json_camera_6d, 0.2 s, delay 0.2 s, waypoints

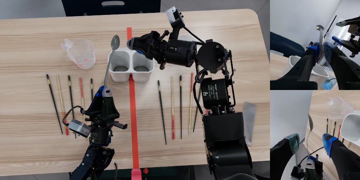R -5 -114 543, -88 -22 43, 43 4 90, 37. L -80 -4 563, 12 -98 -18, 81 20 -56, 7. Camera 754, 1 -28 -96
{"right": {"position": [-0.005, -0.114, 0.543], "rotation": [0.217, -0.974, -0.065, 0.431, 0.036, 0.901], "gripper": 0.037}, "left": {"position": [-0.080, -0.004, 0.563], "rotation": [-0.582, 0.084, -0.809, 0.805, 0.201, -0.558], "gripper": 0.007}}

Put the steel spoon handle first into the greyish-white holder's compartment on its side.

{"right": {"position": [-0.008, -0.116, 0.544], "rotation": [0.207, -0.975, -0.076, 0.435, 0.022, 0.900], "gripper": 0.036}, "left": {"position": [-0.080, -0.004, 0.562], "rotation": [-0.583, 0.083, -0.808, 0.804, 0.202, -0.559], "gripper": 0.000}}
